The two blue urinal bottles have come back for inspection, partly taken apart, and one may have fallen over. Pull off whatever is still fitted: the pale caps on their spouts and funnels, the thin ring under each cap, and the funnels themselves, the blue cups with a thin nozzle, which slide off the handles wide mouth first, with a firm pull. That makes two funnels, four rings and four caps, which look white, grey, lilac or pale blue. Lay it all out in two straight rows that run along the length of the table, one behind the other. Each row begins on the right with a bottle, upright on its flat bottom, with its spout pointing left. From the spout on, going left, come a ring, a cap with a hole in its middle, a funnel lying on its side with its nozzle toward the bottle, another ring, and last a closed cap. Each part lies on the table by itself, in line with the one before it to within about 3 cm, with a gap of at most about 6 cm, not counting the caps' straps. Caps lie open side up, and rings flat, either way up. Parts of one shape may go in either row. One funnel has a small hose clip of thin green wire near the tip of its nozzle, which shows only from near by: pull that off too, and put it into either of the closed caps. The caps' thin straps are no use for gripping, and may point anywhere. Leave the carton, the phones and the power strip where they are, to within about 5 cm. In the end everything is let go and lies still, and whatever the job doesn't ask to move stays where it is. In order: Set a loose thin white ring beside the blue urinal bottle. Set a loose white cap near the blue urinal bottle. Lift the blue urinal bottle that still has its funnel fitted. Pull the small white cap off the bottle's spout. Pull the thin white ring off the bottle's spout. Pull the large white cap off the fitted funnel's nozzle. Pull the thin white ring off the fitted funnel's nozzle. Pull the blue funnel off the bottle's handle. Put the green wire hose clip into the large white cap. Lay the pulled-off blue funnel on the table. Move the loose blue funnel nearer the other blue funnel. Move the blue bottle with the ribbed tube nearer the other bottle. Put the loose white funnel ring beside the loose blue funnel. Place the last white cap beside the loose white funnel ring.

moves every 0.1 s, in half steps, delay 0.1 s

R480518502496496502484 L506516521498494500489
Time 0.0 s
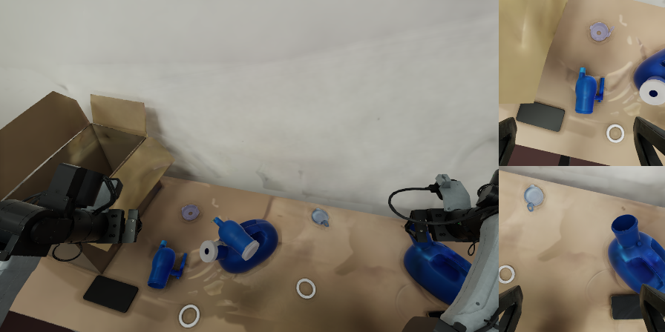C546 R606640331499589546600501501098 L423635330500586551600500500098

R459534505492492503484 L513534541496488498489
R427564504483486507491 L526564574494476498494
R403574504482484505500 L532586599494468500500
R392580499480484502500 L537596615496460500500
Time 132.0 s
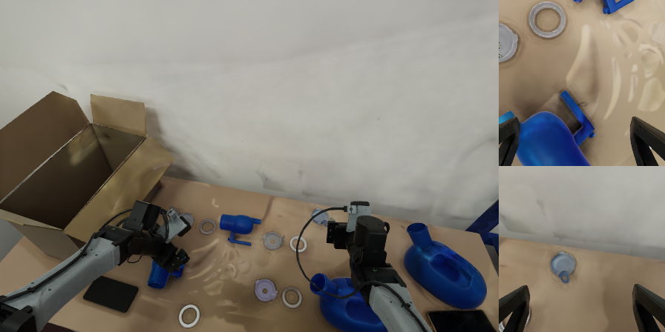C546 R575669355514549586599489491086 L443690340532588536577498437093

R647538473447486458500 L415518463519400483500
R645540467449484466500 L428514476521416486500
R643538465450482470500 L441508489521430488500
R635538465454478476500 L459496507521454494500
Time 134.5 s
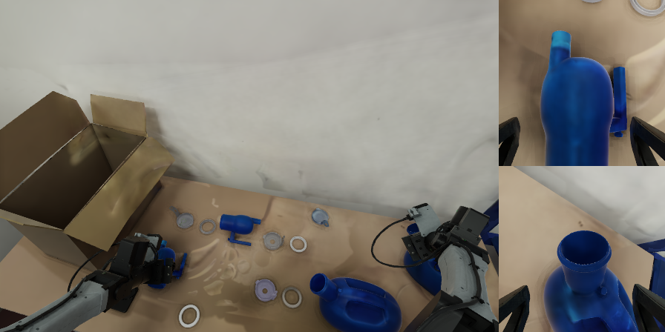C546 R627677345527576559589457515086 L429704337510583555599493492093

L509524537508504499500
L508516531506504498500
L506508521506502498484
L505504512504504500484
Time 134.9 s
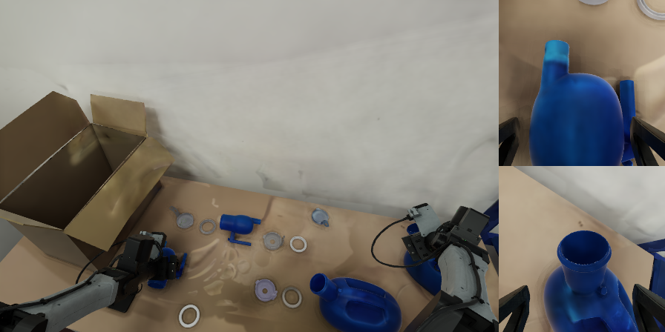C546 R627677345527576559589457515086 L430708341510581557599493491086

L506504506502504500491
L504506502
L502508500
L502508498
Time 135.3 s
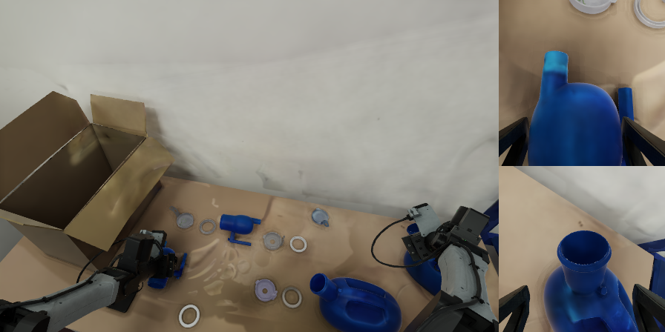C546 R627677345527576559589457515086 L430707342511580559599493491077

L502508498
L502506498
L502502500498502500460
L502500500498500500460
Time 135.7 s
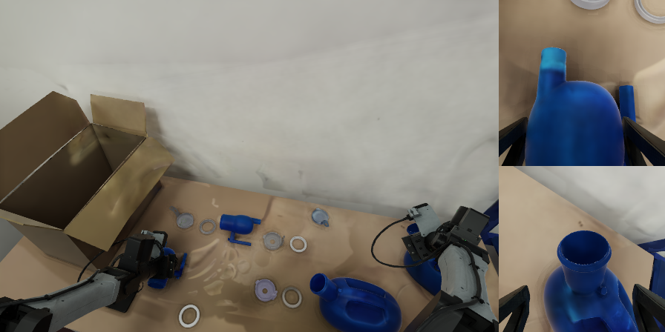C546 R627677345527576559589457515086 L430708342511581558599494490072

L500500500500500500460
L500500500500500500460
L500500500500500500460
hold
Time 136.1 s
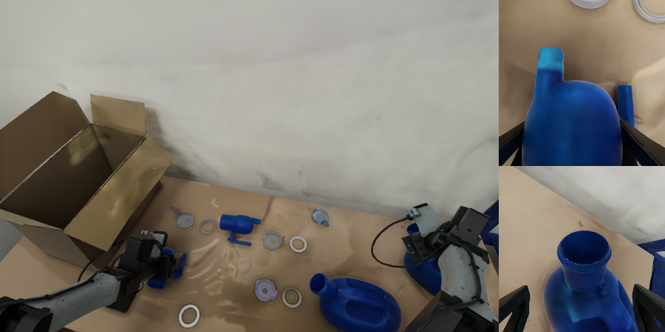C546 R627677345527576559589457515086 L430708342511581558599494490066

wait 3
L500474500
L502448500
L512432499498512502490
L526418504498522504490
L548440498496540506490
L563468487489556509490
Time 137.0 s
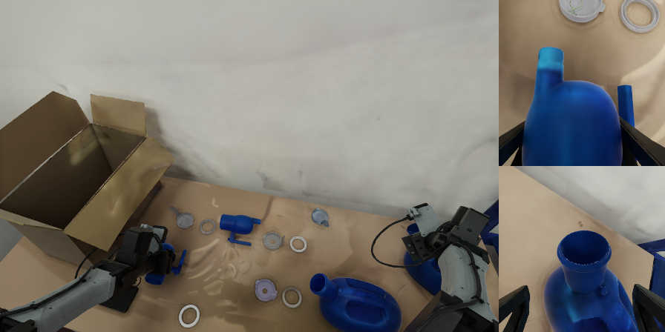C546 R627677345527576559589457515086 L432699343514582556598495483066

L580490474485572513490
L590496475485584513490
L598496474487590511490
L601492472489594507490
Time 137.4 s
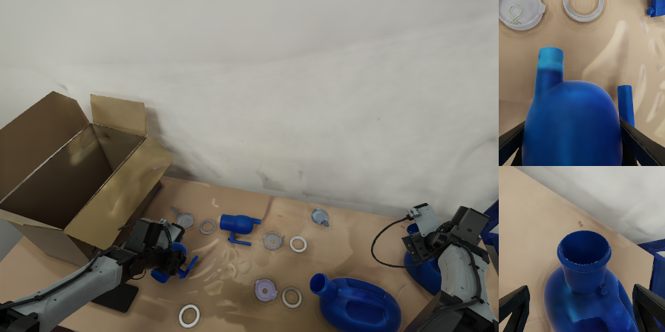C546 R627677345527576559589457515086 L443699341525586544588498453066

L603490468492596501490
L601490466494598500490
L601490462494598494490
L604490458497600492490
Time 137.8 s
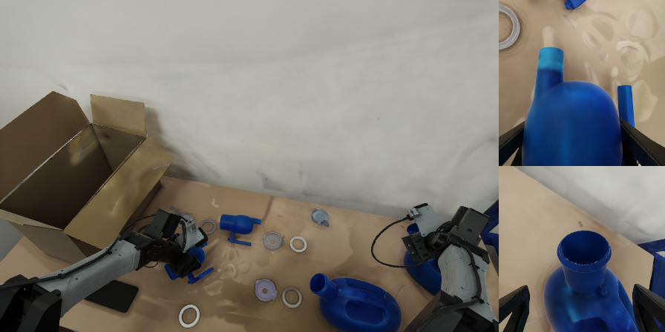C546 R627677345527576559589457515086 L457699339539589525558497419066

L604488456497598486490
L604488452497598482490
L596486451498590480490
L586486453498582478490
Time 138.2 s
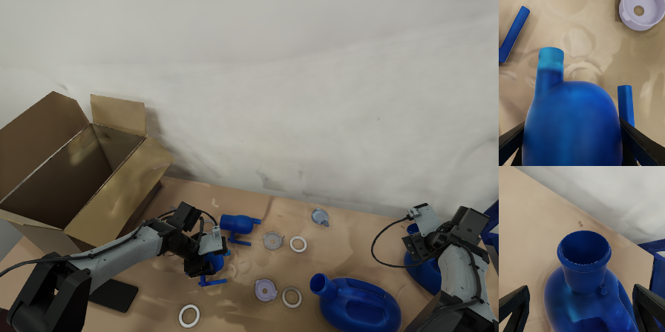C546 R627677345527576559589457515086 L473699335550587503515495401066

L566500457496564480490
L549514462495548482490
L528534470493530487490
L520546475495518490490
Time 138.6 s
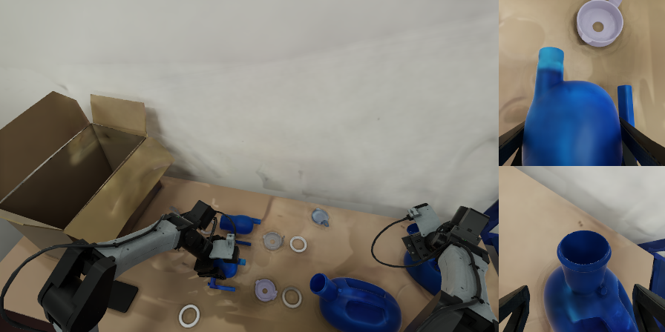C546 R627677345527576558589457515086 L482702332554583488485495401066

L513540483495512492490
L511532483494508494490
L511516485494506494490
L511504485494504494490
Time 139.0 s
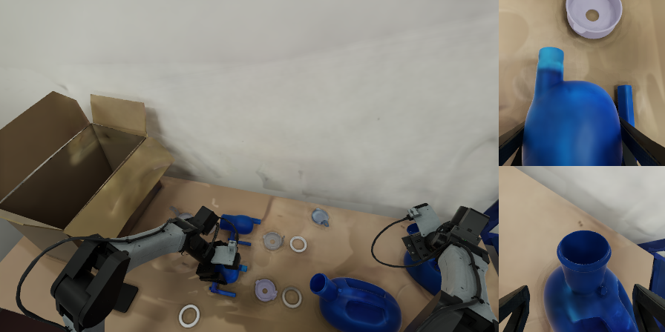C546 R627677345527576558589457515086 L483708331555582485480495402066

L507504483494504496522
L505504482494504498522
L505504482494504498520
L504504480492502497500
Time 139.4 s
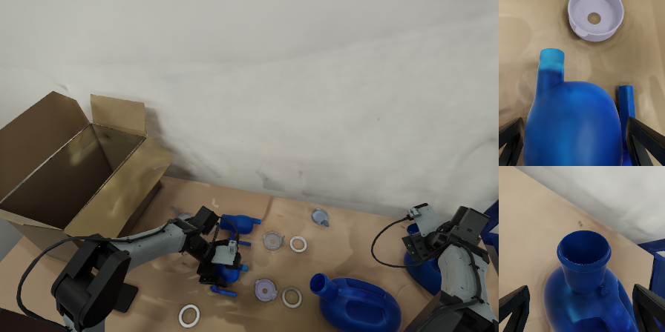C546 R627677345527576558589457515086 L483708331556581485479496402086

L503504482492502497500
L503502486494502500500
L503500492
L500500494
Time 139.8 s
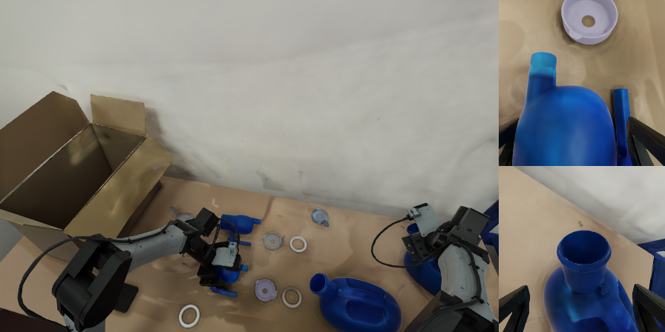C546 R627677345527576558589457515086 L484709330557581483478495403086

hold
hold
hold
hold
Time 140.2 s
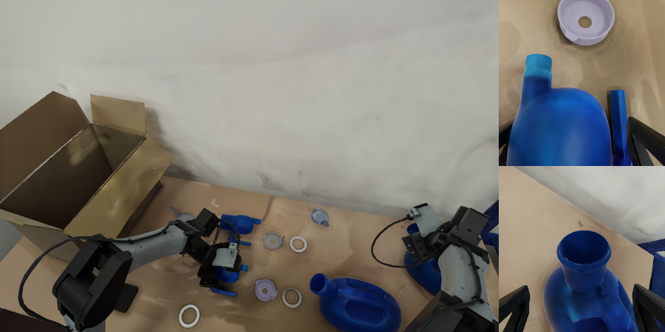C546 R627677345527576558589457515086 L484709329557580482478494403086

hold
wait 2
R507514515 L489482507
R514528527 L479464510
R521542542500498498500 L469442514
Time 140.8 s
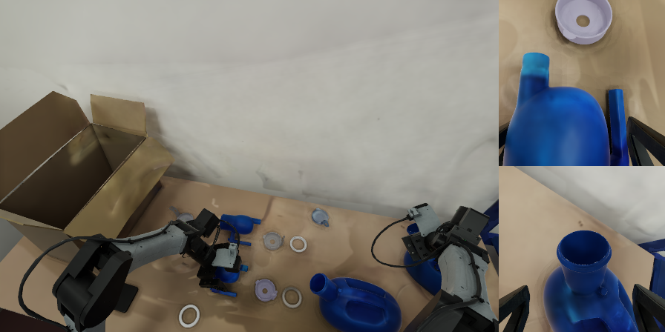C546 R628679346527577558589458515086 L483709328555581480478492403086

R520544548 L462422521
R518534548504498496500 L464414519506500496500
R516524545506498494500 L471414516506502494500
R511512539508498495500 L481436507506502494500
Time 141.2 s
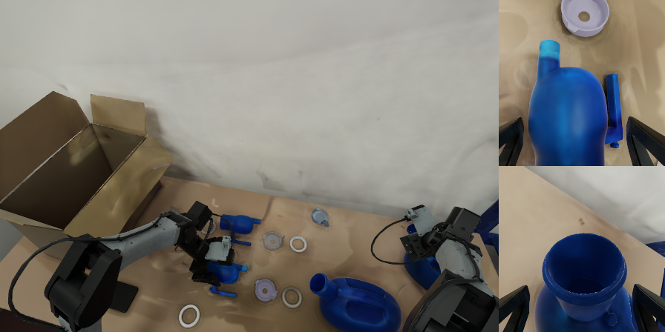C546 R631687350526579556590459516086 L478702331555581481479491403086

R507508533506498496500 L490456501504502496500
R504502524506498496476 L494470500
R499498518504498498476 L498472504506502496500
R495496514504498498487 L500472506508502495500
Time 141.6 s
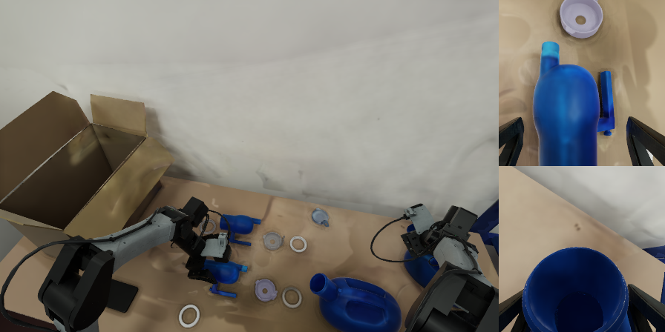C546 R633689353527577557589457516070 L477699331555581479479490403086

R493498511 L499472508508500495500
R493498511 L499472508506500494500
R493498509 L499480508504500496500
R493500508 L500490506
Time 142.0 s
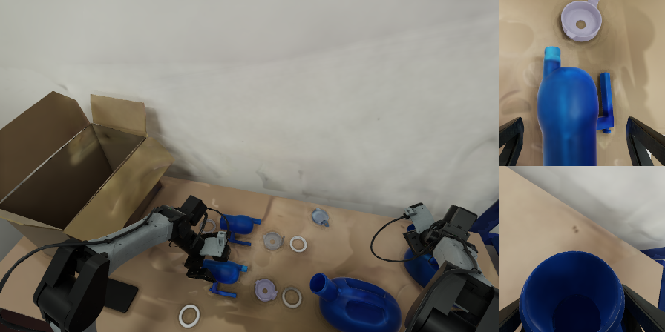C546 R633688354528576558588456516064 L476696331556581481478493403086

R496500504
R498502502500502502460
R498502500500502502460
R498502500500502502460
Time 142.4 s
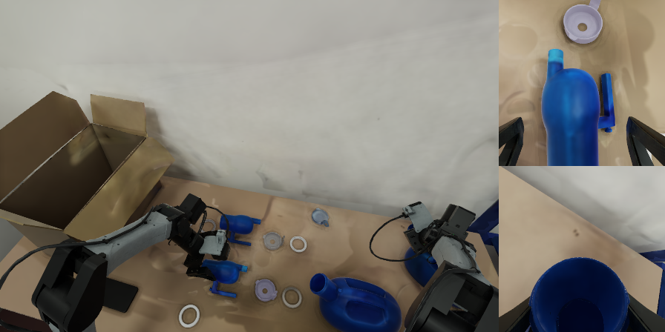C546 R633688355528576559588456516053 L476695332557580482478494403086

R500502500500502502460
R500502500500502502460
hold
hold
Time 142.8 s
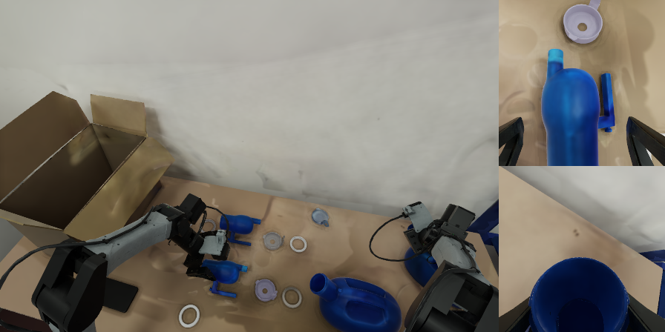C546 R633688355528576559588456515053 L476695332557580482478494403086

hold
hold
R498474500 L491490483499498512495
R496448500 L481478466500496522495
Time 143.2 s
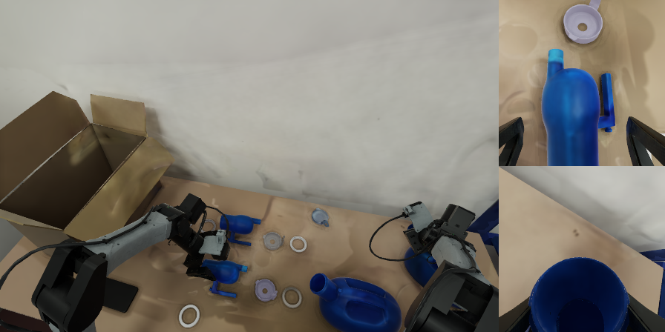C546 R633688355528576559589456515053 L476695332557580482478493403086

R478426502500494500490 L461470439503494540500
R461408505500488496490 L444464417506490557500
R421408506502478494490 L426486400509488567500
R391408507504472494490 L408518392508484575500
